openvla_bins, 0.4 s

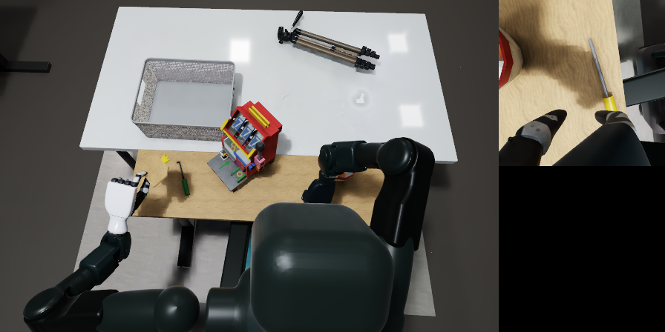R 238 113 1088, 19 32 93, -22 93 -28, 30, tips -29 56 215, -22 102 208, -28 67 143, -46 80 131, -69 90 130. L -310 24 982, 51 -72 47, -28 -65 -70, 4, tips 10 82 216, 3 108 212, 16 73 152, 34 84 140, 58 94 142. Camera 1137, -1 -39 -92

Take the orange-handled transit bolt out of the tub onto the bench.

153 93 124 136 148 180 78 128 128 128 128 128 128 128 128 128 128 128 128 128 128 128 128 128 128 128 128 128 0 128 128 128 128 128 128 128 128 128 128 128 128 128 128 128
